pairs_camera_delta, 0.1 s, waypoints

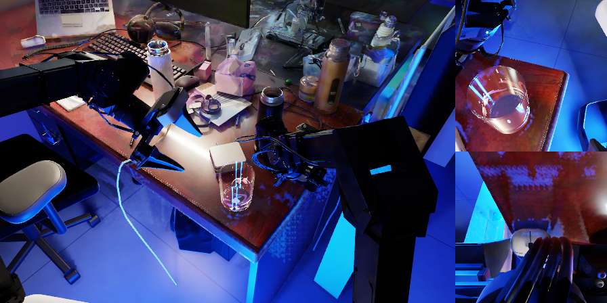R 185 47 823, 46 16 87, -74 -47 48, 58. L -78 -5 647, 80 55 24, -31 73 -61, 87. Camera 631, 0 -71 -71

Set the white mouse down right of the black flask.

R: position x=+7 y=+3 z=+1 rotation rx=+0.4 ry=+2.3 rz=-0.2 grip=-9 | L: position x=+0 y=+0 z=+0 rotation rx=-0.1 ry=+0.0 rz=+0.1 grip=+1
